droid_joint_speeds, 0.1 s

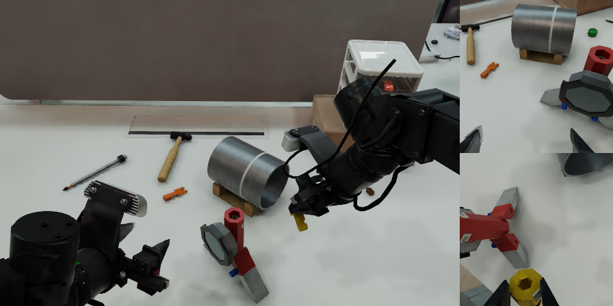R joints 19 99 88 -56 -22 -11, 363 -111 164, 22 47 -86, 57 -77 -27, 23. L joints -35 58 31 3 -9 -3, 297 124 169, 81 -40 -42, -44 -90 1, 63. Camera -43 1 606, 77 0 -63, 0 -100 0

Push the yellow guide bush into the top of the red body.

[0.01, -0.23, -0.45, 0.96, -0.83, -0.53, 1.00, 0.00, 0.00, 0.00, 0.00, 0.00, 0.00, 0.27]
